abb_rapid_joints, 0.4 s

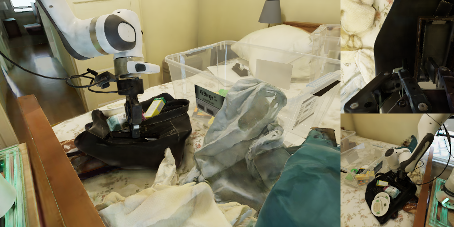R joints -1 14 11 -141 -30 133 46, 406 10 124, -20 -37 -91, 15 90 -40, 32. Camera 196 -546 520, 45 74 -50, 84 -54 -4
MoveAbsJ [-1.1,13.9,10.8,-140.7,-30.0,132.5,46.0], vmax, fine, tool0;
g_MoveTo 32.3;

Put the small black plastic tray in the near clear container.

MoveAbsJ [-1.5,14.2,10.9,-140.5,-30.1,132.6,46.0], vmax, fine, tool0;
g_MoveTo 33.0;
